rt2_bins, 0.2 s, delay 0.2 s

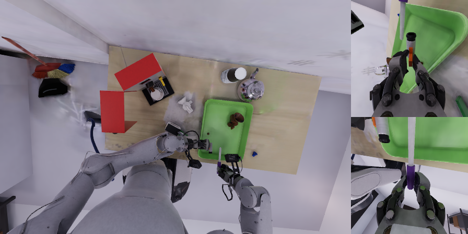R 30 -361 115, -3 32 -95, -5 -95 -32, 18. L 148 -278 88, -10 -89 -45, -36 45 -82, 8. Camera 435 -65 912, -18 -3 -98, 11 -99 1

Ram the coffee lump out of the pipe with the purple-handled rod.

0 156 123 111 104 113 129 255 128 128 128 128 128 128 255
